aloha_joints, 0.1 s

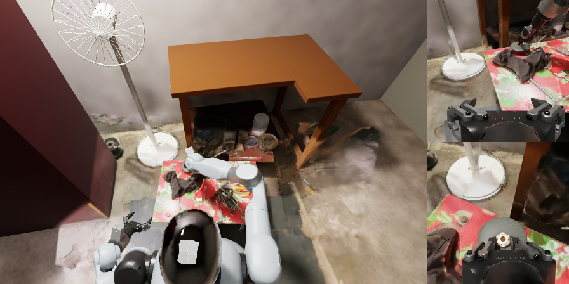R joints 17 89 -83 57 125 -27 32, 674 124 47, 48 23 -85, 44 -90 0, 25. L joints 115 -81 -73 -137 -13 34 44, 301 329 134, 80 -19 -57, -25 -97 -2, 102. Camera -117 -50 1281, 63 1 -78, 1 -100 0
[1.999, -1.419, -1.280, -2.395, -0.224, 0.598, 0.765, 1.00, 0.303, 1.554, -1.452, 0.999, 2.175, -0.480, 0.557, 0.25]

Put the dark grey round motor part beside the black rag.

[1.999, -1.419, -1.280, -2.395, -0.224, 0.598, 0.765, 1.00, 0.275, 1.555, -1.429, 0.987, 2.143, -0.483, 0.556, 0.00]
